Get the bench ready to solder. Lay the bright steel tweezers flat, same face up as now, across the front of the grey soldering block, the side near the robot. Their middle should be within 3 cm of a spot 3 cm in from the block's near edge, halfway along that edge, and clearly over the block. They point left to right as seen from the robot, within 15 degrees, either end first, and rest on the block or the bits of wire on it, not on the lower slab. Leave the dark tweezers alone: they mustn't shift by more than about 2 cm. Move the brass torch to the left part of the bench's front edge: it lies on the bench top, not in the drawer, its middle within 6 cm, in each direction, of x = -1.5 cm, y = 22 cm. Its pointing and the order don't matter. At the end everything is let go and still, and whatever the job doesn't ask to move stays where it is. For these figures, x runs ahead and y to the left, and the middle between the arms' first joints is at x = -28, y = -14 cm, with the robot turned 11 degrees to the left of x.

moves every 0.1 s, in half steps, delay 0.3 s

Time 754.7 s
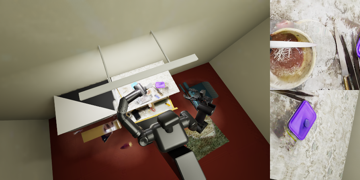C573 R648754326446559560574499568103e668763227 L534786332529594520548504412011e467692265

L504500448496512499490e488484480
L500500478e495492491
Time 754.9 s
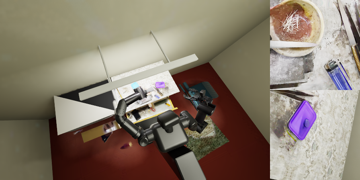C573 R648754326446559560574499568103e668763227 L535786320531594515538502408011e463688261

L500500496
hold
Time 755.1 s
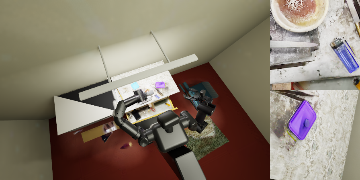C573 R648754326446559560574499568103e668763227 L536786313533594511532500405011e461686258

hold
hold
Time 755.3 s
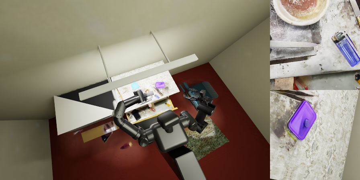C573 R648754326446559560574499568103e668763227 L536786311533594510531500405011e461686257

L499510502
L499522502
L499530502
L500532500
